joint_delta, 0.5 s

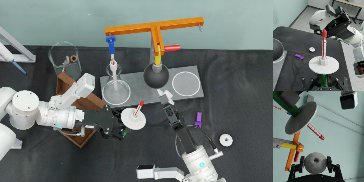R joints 51 46 -91 -105 -47 45 -31, 493 -30 314, 77 51 39, -52 15 84, 52. L joints -51 50 61 -81 -59 16 -59, 459 66 227, 6 -94 -33, -97 -14 22, 14. Camera 106 15 1126, 45 3 -89, 7 -100 0

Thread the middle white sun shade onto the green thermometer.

R650458359554134602726488 L500500500500500500500486
